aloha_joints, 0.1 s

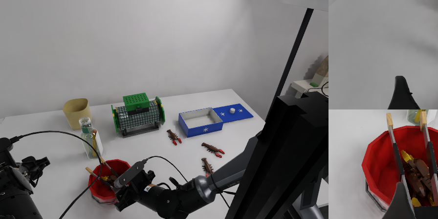R joints 82 112 -67 82 -39 -56, 199 171 114, 68 54 -49, 61 -79 -2, 58. L joints 35 40 -40 -7 42 6, 201 416 246, 68 40 -61, 51 -86 1, 44. Camera -143 116 650, 78 -18 -60, -22 -98 0
[0.614, 0.699, -0.700, -0.129, 0.731, 0.110, 0.44, 1.431, 1.947, -1.161, 1.437, -0.676, -0.969, 0.59]

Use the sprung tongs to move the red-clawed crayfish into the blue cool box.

[0.611, 0.705, -0.692, -0.128, 0.714, 0.112, 0.44, 1.438, 1.958, -1.175, 1.446, -0.687, -0.984, 0.60]
